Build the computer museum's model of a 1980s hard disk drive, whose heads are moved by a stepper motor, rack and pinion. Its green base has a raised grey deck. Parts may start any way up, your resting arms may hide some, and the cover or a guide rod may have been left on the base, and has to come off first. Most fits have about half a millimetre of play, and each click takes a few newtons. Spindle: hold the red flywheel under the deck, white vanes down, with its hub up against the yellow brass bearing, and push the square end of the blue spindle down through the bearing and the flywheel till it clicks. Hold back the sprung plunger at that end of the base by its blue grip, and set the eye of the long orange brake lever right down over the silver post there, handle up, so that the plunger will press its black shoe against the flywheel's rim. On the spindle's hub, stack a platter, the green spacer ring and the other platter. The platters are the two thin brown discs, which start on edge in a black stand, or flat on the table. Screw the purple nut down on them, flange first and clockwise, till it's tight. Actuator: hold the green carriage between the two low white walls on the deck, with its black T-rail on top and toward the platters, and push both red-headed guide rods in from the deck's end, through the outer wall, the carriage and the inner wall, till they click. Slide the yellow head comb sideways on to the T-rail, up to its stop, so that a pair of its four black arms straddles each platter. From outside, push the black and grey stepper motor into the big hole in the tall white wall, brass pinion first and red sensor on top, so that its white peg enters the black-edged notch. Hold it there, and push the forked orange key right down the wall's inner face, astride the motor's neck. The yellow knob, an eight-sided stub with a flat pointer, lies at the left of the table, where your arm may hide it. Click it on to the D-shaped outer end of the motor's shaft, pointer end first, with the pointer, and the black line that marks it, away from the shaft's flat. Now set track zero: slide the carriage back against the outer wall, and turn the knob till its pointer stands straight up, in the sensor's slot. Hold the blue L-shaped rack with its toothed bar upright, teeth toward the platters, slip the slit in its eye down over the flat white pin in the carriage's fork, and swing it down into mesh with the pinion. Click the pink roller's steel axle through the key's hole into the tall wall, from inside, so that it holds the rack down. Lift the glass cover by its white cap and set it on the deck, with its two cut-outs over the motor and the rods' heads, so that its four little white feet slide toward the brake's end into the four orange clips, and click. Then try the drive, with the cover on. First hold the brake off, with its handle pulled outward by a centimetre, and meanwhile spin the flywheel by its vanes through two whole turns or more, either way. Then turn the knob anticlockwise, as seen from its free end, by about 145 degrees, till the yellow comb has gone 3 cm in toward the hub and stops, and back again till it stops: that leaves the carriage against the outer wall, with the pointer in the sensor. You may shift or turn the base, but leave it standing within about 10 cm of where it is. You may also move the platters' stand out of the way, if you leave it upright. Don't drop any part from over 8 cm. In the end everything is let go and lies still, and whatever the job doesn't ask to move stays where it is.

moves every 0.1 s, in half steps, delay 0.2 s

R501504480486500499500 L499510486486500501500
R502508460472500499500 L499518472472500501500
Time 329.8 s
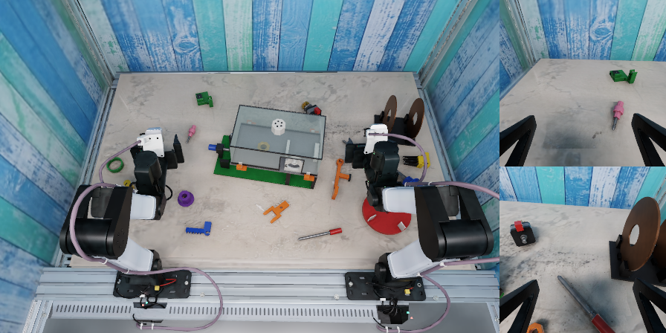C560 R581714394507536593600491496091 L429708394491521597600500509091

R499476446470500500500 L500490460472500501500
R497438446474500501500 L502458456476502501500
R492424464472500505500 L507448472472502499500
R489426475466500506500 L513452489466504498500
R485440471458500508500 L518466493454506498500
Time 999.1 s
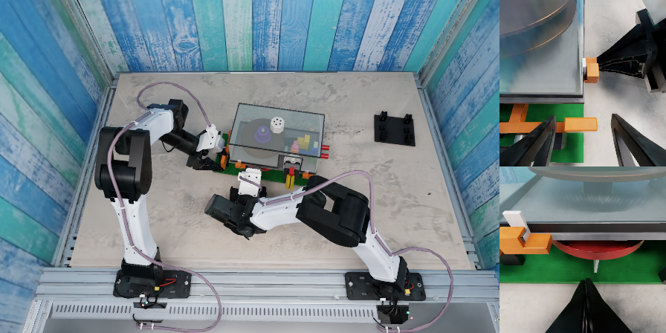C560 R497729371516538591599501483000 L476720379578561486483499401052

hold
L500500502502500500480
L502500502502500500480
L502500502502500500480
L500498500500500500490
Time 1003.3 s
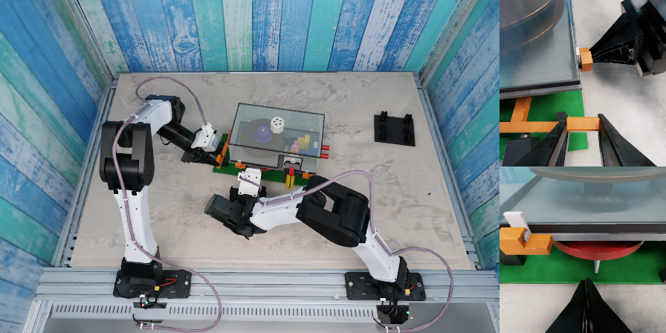C560 R497729371516537591599501483000 L473719380576561478471501404026

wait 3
L496506496494498504490
L494510492492498506490
L491514490488498507490
L489512487488500509490
L487516485486500509490
L485520483483498511490
L485520483485500511490
L487520483485500511490
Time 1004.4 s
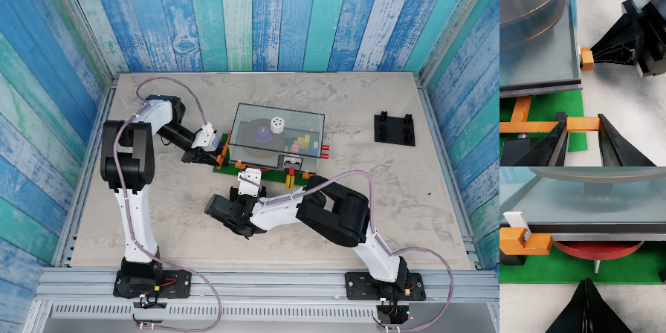C560 R497729371516537591599501483000 L473720380576561477472499404026

L487520483485500511490
L487520483485500511490
L487520483485500511490
L487520483485500511490
L487520483487500513490
L487520483487500513490
R473506515500498498500 L487520483487500513490
R450512531 L485520483487500513490
R444514533498498496500 L485520483487500513490
R456508540500496496500 L485520483487500513490
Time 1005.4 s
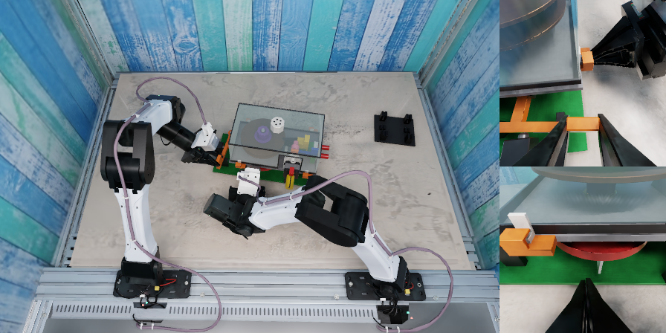C560 R495730372515537592598502483000 L473720380576560477472499404026

R468502546504496498500 L487520483487500513490
R494498540506496502500 L487520483487500513490
R515494529510496507500 L485520483487500513490
R544496506508496506500 L485520483487500513490
R565496489504496502500 L485520483487500513490
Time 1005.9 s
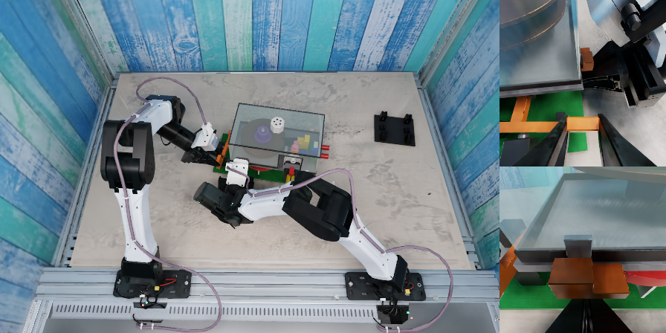C560 R489731381516535592598502482000 L473720380576560477472499404026

R571476486504496506500 L485520483487500513490
R550472493502496506500 L485520483487500513490
R549476490500496508500 L485520483487500513490
R553480487498496508500 L487520483487500513490
R571484478496496506500 L485520483487500513490
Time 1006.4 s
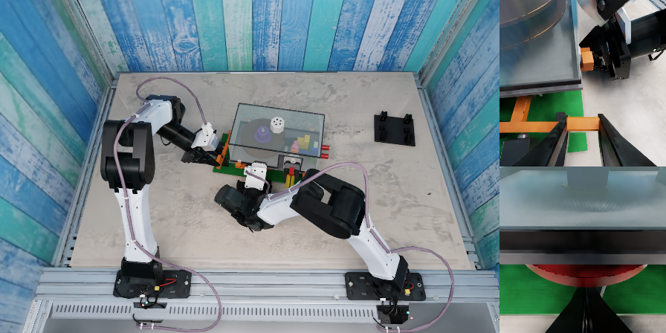C560 R502734379518533593598499481000 L473720380576560477472499404026

R557484483498496506500 L485520483487500513490
R538486464494498504500 L485520483487500513490
R523488441490500501500 L485520483487500513490
R485484441492498500500 L487520483487500511490
R461482450 L487520483487500511490
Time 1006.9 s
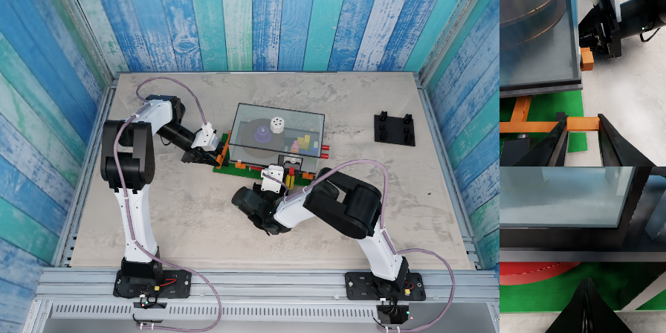C560 R514734376520535591598497480000 L473720380576560477472499404026

R459480472498500500500 L487520483487500511490
R460482490502500502500 L487520483487500511490
R474496497 L487520483487500511490
R474502499500500496500 L487520483487500511490
R470496498 L489520483487500511490
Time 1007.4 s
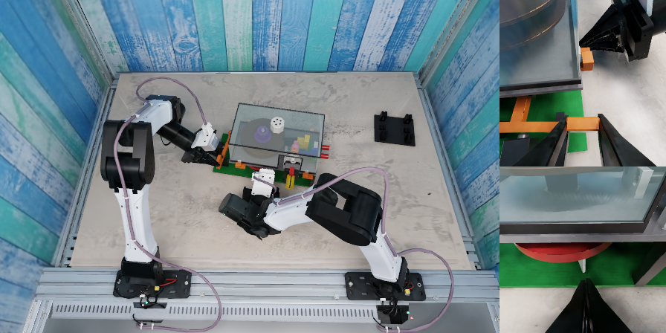C560 R506731371517539591598500481000 L473720380576560477472499404026

R472492497 L489520483487500511490
R476494495502498498500 L487520483487500511490
R480498493 L487520483487500511490
R482498493502498498500 L487520483487500511490
R482498493 L489520483487500511490
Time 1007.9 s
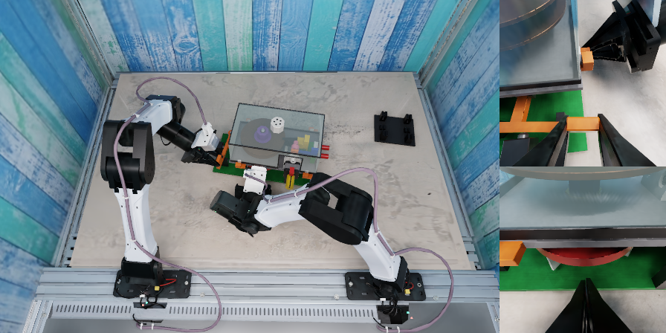C560 R500730373517539591598501481000 L473720380576560477472499404026

R480496493504498500500 L489520483487500511490
R484498493 L489520483487500511490
R490498491 L487520483487500511490
R494498492 L487520483487500511490
R494496492 L487520483487500511490
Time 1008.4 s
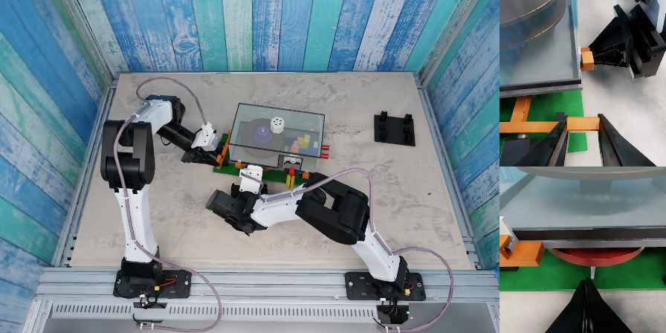C560 R498730373517539591598501482000 L473720380576560477472499404026

R494496492 L489520483487500511490
R496496492 L487520483487500511490
R496498492 L487520483487500511490
R498498496 L487520483487500511490
L489520483487500511490
